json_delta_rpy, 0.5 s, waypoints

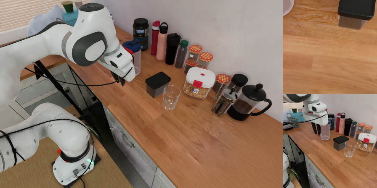R 297 -5 399, 17 2 -98, 7 -100 -1, 29. Camera 19 -422 865, 47 47 -74, 71 -71 0

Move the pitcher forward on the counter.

{"arm": {"position": {"x": 80.9, "y": 127.2, "z": 19.9}, "rotation": {"roll": 0.0, "pitch": -5.0, "yaw": 3.3}, "grip": 0.52}}
